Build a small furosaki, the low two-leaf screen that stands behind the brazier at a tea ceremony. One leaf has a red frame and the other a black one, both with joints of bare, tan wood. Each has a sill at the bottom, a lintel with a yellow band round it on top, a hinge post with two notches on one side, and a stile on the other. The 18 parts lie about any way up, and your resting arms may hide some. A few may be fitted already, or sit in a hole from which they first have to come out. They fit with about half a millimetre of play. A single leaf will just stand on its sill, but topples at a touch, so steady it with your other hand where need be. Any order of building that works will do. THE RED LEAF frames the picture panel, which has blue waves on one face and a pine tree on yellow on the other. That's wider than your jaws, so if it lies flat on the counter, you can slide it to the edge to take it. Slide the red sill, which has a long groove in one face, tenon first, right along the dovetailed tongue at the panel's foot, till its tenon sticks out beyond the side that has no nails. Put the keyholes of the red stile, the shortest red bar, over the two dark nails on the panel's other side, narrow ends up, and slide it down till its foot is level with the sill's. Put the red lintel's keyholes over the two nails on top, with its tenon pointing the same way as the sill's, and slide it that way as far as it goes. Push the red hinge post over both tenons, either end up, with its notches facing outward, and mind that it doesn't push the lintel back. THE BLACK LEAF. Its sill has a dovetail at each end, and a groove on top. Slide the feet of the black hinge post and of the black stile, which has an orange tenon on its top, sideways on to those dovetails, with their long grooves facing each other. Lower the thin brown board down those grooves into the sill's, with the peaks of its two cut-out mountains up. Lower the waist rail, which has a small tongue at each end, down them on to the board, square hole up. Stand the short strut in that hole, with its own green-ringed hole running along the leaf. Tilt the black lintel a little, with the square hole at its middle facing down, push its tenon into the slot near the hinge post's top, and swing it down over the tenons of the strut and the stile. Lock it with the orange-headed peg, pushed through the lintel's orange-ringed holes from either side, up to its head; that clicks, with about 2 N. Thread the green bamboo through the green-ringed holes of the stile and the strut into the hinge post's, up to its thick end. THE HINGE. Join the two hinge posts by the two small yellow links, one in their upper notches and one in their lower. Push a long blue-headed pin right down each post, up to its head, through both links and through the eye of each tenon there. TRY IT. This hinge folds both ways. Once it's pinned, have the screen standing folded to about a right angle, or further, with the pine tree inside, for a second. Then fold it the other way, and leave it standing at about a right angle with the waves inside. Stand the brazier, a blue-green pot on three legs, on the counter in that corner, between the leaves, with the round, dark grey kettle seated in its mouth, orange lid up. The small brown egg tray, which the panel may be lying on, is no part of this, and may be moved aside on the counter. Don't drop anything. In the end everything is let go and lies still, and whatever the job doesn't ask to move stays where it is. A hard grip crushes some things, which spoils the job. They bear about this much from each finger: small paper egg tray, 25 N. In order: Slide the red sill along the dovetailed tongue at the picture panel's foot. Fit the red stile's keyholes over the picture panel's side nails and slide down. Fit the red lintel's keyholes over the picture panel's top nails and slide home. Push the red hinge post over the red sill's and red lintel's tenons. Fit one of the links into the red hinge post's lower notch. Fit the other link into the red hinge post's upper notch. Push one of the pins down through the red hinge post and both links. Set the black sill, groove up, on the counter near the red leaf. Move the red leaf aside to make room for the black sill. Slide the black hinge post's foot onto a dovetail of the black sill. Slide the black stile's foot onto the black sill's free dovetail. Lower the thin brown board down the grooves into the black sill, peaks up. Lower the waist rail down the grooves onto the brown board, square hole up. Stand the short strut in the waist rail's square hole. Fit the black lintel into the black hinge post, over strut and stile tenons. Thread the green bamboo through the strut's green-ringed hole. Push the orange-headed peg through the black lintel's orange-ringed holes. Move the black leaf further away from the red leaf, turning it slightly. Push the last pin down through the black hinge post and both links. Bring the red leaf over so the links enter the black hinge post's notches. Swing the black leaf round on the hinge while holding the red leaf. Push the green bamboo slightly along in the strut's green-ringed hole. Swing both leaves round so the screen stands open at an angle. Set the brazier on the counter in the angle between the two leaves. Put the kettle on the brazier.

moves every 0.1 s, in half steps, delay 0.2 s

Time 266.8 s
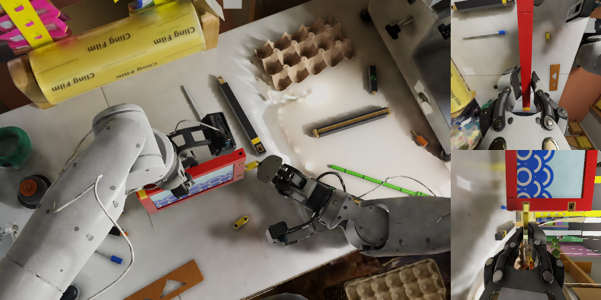C572 R521746324415499552501400499008e629690282 L486720311524597510537500407019e436649236

hold
hold
R497500497
R491500496
R489500495
